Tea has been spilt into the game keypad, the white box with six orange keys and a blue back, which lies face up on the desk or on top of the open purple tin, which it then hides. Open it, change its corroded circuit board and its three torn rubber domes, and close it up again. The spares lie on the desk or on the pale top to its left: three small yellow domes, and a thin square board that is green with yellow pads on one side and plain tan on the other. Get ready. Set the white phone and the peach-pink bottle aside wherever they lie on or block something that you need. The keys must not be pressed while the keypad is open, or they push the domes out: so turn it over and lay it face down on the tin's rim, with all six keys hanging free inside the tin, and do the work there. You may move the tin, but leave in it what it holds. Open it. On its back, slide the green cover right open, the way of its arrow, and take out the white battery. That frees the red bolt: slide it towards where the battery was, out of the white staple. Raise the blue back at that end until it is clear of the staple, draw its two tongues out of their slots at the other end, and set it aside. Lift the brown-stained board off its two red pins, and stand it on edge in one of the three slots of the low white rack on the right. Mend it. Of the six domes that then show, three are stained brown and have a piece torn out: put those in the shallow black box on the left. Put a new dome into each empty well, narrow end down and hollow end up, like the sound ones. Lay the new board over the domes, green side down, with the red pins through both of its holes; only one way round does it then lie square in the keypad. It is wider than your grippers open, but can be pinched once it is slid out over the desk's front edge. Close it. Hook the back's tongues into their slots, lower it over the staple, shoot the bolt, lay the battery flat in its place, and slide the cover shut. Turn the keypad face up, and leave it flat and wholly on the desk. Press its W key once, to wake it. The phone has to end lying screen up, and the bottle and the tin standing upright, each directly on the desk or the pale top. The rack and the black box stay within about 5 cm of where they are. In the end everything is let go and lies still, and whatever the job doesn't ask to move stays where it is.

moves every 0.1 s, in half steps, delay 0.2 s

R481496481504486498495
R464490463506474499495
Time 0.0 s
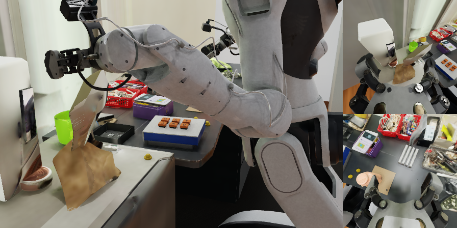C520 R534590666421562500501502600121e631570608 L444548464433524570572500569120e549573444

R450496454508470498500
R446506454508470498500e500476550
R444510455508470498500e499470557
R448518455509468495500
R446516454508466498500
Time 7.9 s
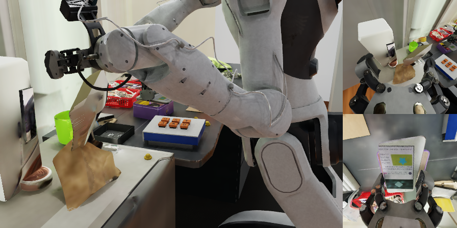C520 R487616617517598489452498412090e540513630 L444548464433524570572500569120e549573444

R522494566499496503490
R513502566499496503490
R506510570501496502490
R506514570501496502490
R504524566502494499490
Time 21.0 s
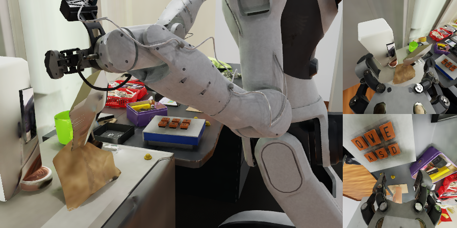C520 R498611573500600501419499559082e538507627 L444548464433524570572500569120e549573444

R503500496497592499500e520562525
R505502493495592498500
R509502466496562500500
R514502442497534499500
R513500452497514499500
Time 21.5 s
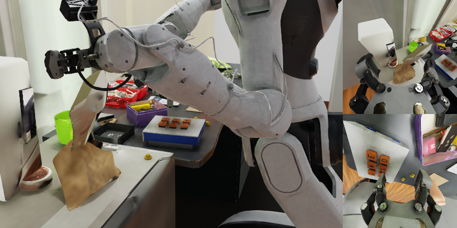C520 R497611573500600501491499600082e540518630 L444548464433524570572500569120e549573444

R509500459497512499500
R509502459500516500500
R503500469505516502500e461420444
R500498487506510503500e478452464
R498502492504508503500
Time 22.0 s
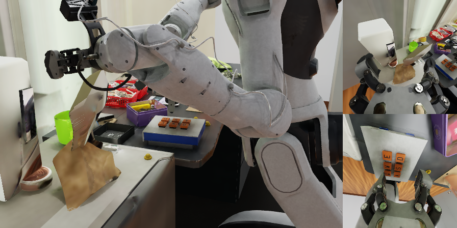C520 R501612559502600498511501599082e535514623 L444548464433524570572500569120e549573444

R503506485500510500500
R503506485500510500500e489484476
R501504488501508502500e490484478
R498502492503506501500
R501504490500506500500
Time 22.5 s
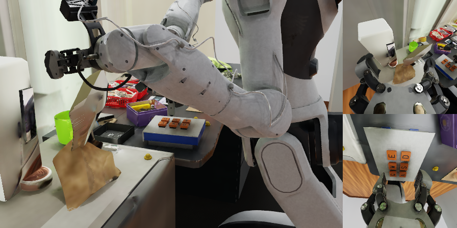C520 R502612556501600500519500598082e531508616 L444548464433524570572500569120e549573444

R501504488500506500500
R504504486500506500500e491486480
R501502493e493476479
hold
R497500504
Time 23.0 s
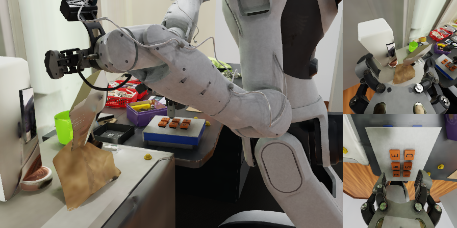C520 R502613553501600499524500597082e530507613 L444548464433524570572500569120e549573444

hold
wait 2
R500514500
R500526500500502500500
R504528503
R503522501e491484475
